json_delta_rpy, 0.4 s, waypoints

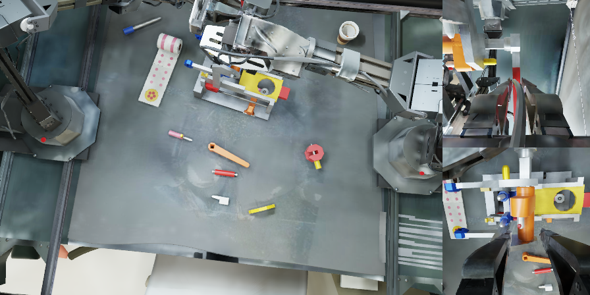R 127 15 215, 25 3 -97, -24 -97 -9, 33. L 230 2 245, -21 -98 1, 98 -21 0, 9. Camera -196 22 919, 19 1 -98, 9 -100 1

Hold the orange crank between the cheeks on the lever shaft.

{"right": {"position": {"x": -2.9, "y": -1.5, "z": 13.7}, "rotation": {"roll": -0.9, "pitch": -0.1, "yaw": -0.2}}, "left": {"position": {"x": 0.1, "y": 0.0, "z": 0.0}, "rotation": {"roll": 0.0, "pitch": 0.1, "yaw": 0.0}, "grip": 0.00}}
